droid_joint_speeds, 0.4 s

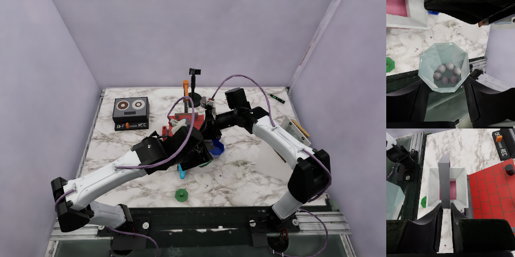R joints 28 94 82 -32 -59 -28, 285 3 250, -8 93 -35, 98 1 -21, 12. L joints -62 76 81 -52 -11 -71, 171 -6 271, 49 -49 -72, 7 -80 59, 54. Camera -158 45 954, 56 -2 -83, -2 -100 2

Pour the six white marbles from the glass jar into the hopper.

[0.00, 0.00, 0.00, 0.00, 0.00, 0.00, 1.00, -0.01, 0.00, 0.04, -0.01, -0.06, -0.01, 0.84]
